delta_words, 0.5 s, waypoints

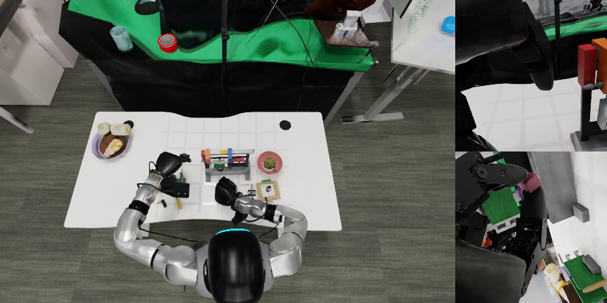R -16 992 303, 18 62 77, -98 21 5, 9, tips -8 79 125, 2 98 123, -44 50 62. L -190 890 333, 25 96 11, -61 24 -75, 73, tips -18 -43 127, -21 -129 126, -52 -47 58. Camera 1077, -2 91 42, 100 2 0

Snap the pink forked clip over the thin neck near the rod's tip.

R left 62 up 24 near 3 tipaway 5 ccw 10 tipleft 5 close 9i500500500 L right 0 tipaway 0 open 6t500500500i500500500
